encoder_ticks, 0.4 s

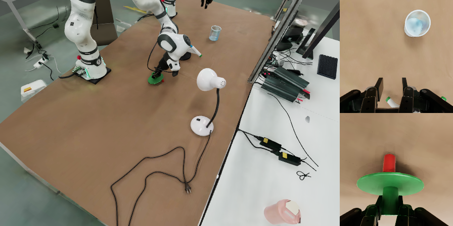R joints 32 25 -10 -124 7 116 0, 372 -366 48, -50 -16 -85, 31 -95 0, 28. L joints -26 -10 -5 -132 -1 120 -98, 422 298 281, 0 0 -100, 94 -35 0, 36. Camera 862 -1159 882, -23 54 -81, 88 48 7
2415,2333,1938,642,2129,3364,2046,28,1755,1930,1996,550,2034,3413,938,36

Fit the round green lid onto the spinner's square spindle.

2417,2279,1939,641,2118,3317,2055,0,1752,1971,2030,613,1885,3395,1038,36
